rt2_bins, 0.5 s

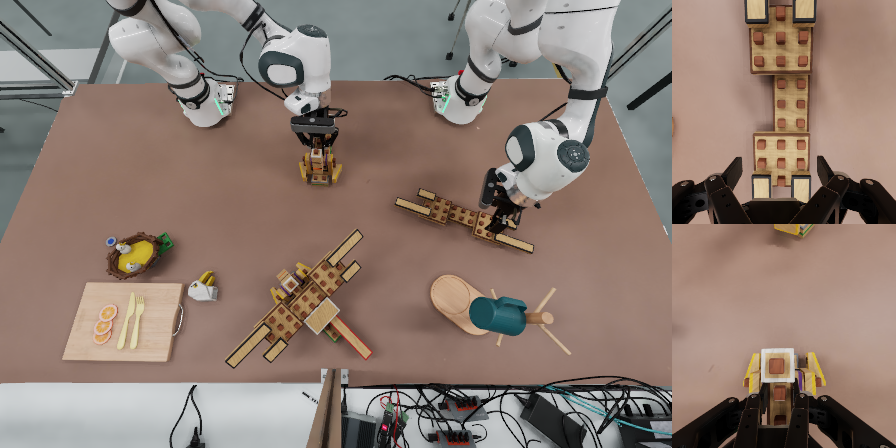R 283 -46 158, 28 -2 -96, -6 -100 1, 32. L 501 521 92, 1 1 -100, -93 37 -1, 89. Camera 827 28 939, -34 -2 -94, 0 100 -2

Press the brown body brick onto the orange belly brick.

0 126 126 120 128 130 127 255 128 128 128 128 128 128 0
